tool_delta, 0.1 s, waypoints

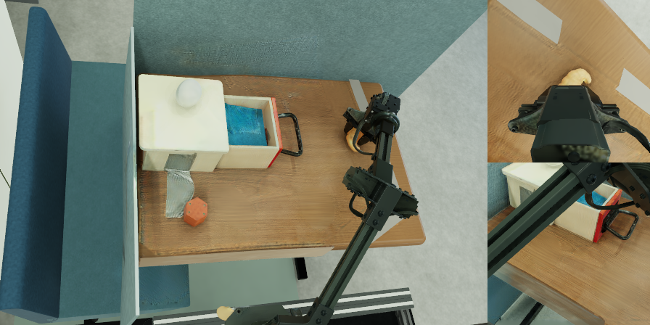R 461 770 487, 12 98 13, 75 0 -66, 32. Camera 788, 23 87 43, 97 -25 0

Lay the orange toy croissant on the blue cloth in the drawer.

R462464430499499500493
